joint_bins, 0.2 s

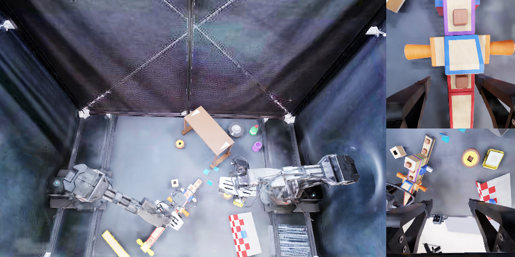R joints 5 -21 23 5 72 105, -52 -169 221, -10 24 -96, -18 -96 -22, 57. L joints -22 17 14 19 57 -85, -106 70 47, 24 -14 -96, -61 -79 -3, 57. Camera -228 6 1245, 42 -3 -91, 1 -100 3

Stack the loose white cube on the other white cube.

119 164 95 133 137 109 242 128 111 131 123 139 128 241
